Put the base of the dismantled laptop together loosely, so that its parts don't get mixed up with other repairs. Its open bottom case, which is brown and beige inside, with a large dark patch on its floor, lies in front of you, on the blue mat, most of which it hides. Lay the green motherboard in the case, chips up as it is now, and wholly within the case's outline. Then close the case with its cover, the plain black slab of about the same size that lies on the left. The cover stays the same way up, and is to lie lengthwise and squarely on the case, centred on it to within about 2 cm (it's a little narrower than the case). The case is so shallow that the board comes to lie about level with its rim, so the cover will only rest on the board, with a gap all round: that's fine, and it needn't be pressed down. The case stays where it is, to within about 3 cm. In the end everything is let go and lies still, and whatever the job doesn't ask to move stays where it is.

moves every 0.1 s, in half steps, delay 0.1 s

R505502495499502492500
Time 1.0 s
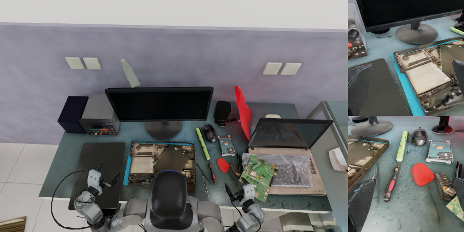C556 R570744326467528590594508532083e551749261 L430722333540525588591500459082e426742274

R511504491498502486500
R524508479498504466500
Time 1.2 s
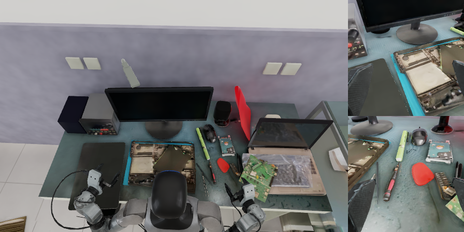C556 R570744325468530590595506531083e551749261 L430722333540525588591500459082e426742274

R535510470498506452500e489478457
R546512462497510440495e484474451
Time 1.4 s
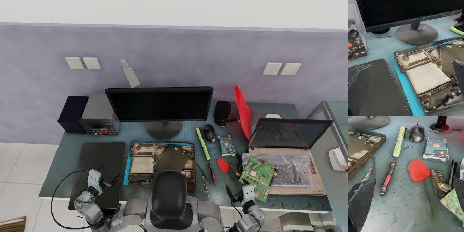C556 R572745323472533590595498531083e550748259 L430722333540525588591500459082e426742274

R548510464499508436495
R547508468500506434495
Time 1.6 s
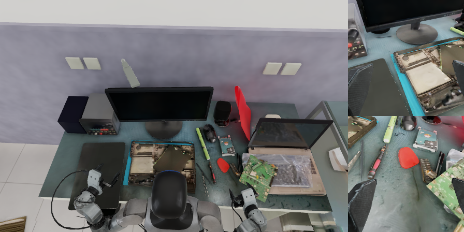C556 R576747319482539590593478529078e548746254 L430722333540525588591500459082e426742274

R550512464498510432500
R550510462498512432500e473490477
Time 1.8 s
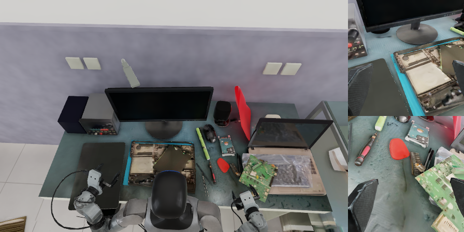C556 R580748316492542590588460527076e546746253 L430722333540525588591500459082e426742274

R548508462498512432500e471492479
R542506467500510434500
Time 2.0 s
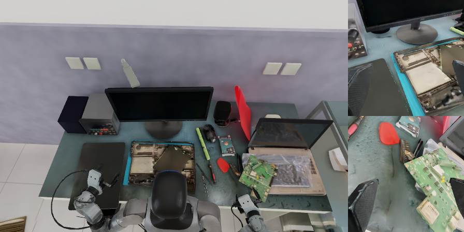C556 R585749312504544590579444524076e543746252 L430722333540525588591500459082e426742274

R537506472504510433500
R537504470504512433500
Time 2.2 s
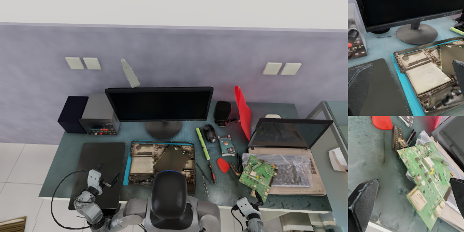C556 R588750310515541590568430521076e541746252 L430722333540525588591500459082e426742274

R533504472504514433500
R531502472506514433500
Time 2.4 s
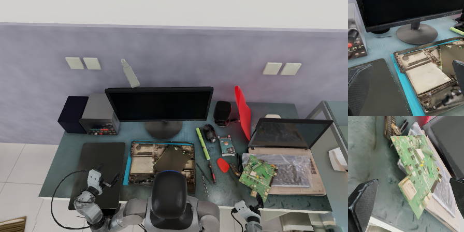C556 R591751308526536590554418517076e538748254 L430722333540525588591500459082e426742274

R529502472506514433500
R524506479505512435500
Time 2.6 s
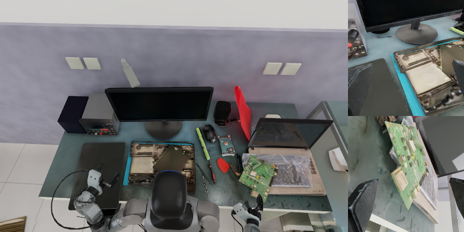C556 R593751307536527589537408513076e536750256 L430722333540525588591500459082e426742274

R520514484503512439500
R511522493501510456500
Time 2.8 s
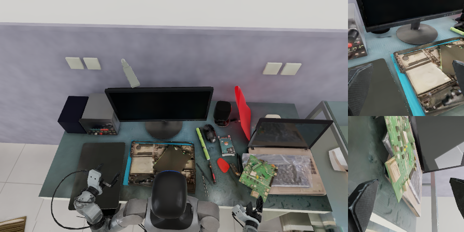C556 R595752306541520589524404510076e536752259 L430722333540525588591500459082e426742274

R505526495497510470500
R502516496496506484500
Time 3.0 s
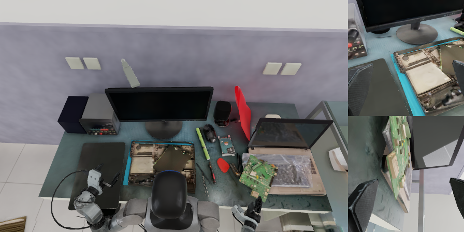C556 R596754306547513587510401509076e535755264 L430722333540525588591500459082e426742274

R502506496497504492500
R500498496
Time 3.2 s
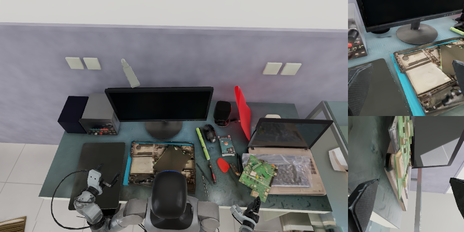C556 R596756306548514587508401511076e535755266 L430722333540525588591500459082e426742274

R500494498
R500494500
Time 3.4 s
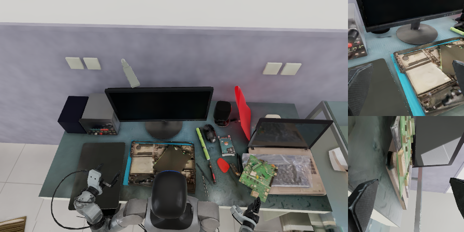C556 R596756306548514586508401511076e535755266 L430722333540525588591500459082e426742274

R500494500
R500494500
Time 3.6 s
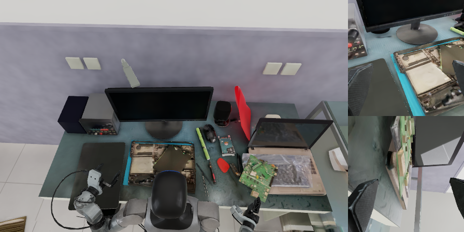C556 R596756306549513586508401511076e535755266 L430722333540525588591500459082e426742274

hold
hold
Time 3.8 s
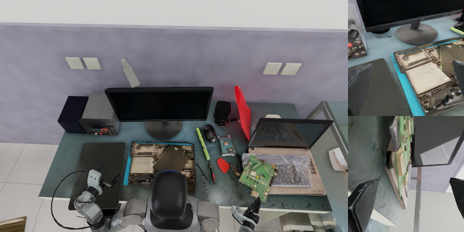C556 R596755306549513586507401511076e535755266 L430722333540525588591500459082e426742274

hold
hold
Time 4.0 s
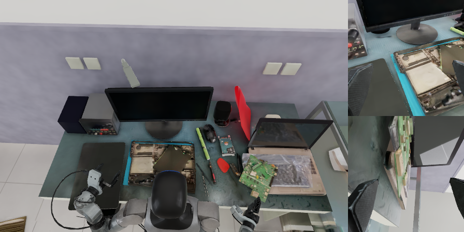C556 R596755306549513586507401511076e535755266 L430722333540525588591500459082e426742274

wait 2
R503502508
R508502517
R516504532
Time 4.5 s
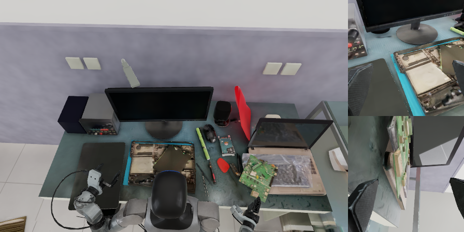C556 R596755307548512587507401509076e536755267 L430722333540525588591500459082e426742274

R523506542
R526508547
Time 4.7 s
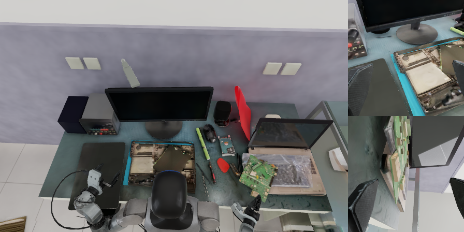C556 R597755309548511587506401509076e536756269 L430722333540525588591500459082e426742274

R526510547
R520510536e516502512
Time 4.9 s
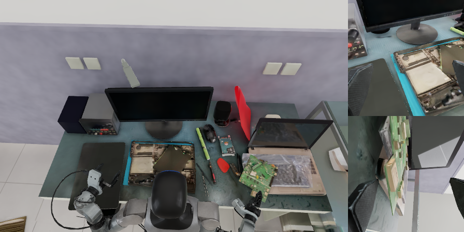C556 R600755313548511587506401509076e538757271 L430722333540525588591500459082e426742274

R513510525498500502500e511500505
R506506515500498500460
